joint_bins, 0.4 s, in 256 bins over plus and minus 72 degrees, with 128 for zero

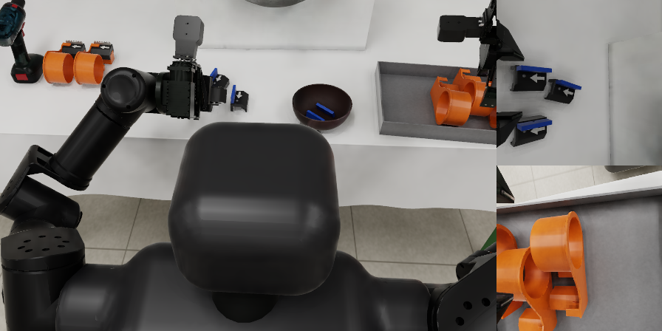R joints -114 -55 112 -68 -9 21 89, 555 -473 86, 8 -4 -100, 98 -20 9, 93. L joints -52 32 -35 -107 118 53 90, 566 124 58, 77 -3 -64, -4 -100 0, 60. Camera -216 -22 685, 68 5 -74, 5 -100 -2

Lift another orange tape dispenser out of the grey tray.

129 132 132 144 132 111 132 233 111 128 104 132 138 110 128 151
